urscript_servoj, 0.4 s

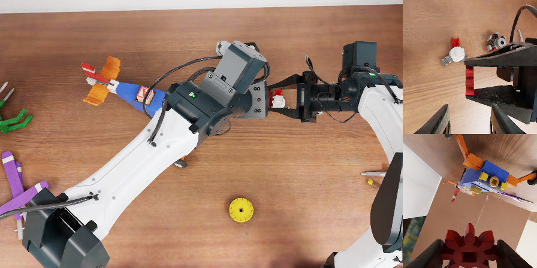R joints -6 104 71 -41 -62 85, 380 -137 173, 22 87 -44, -93 6 -35, 43. L joints -43 103 93 -39 3 -37, 355 -90 234, 44 -49 -75, -22 -87 44, 34. Camera 24 20 904, 36 0 -93, -3 -100 -1
servoj([-0.1042, 1.8132, 1.2473, -0.7120, -1.0877, 1.4907]) # right
rq_move(138) # right
servoj([-0.7473, 1.7921, 1.6190, -0.6803, 0.0551, -0.6477]) # left
rq_move(163) # left

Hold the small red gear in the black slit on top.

servoj([-0.1013, 1.8038, 1.2601, -0.7315, -1.1007, 1.4884]) # right
rq_move(255) # right
rq_move(165) # left
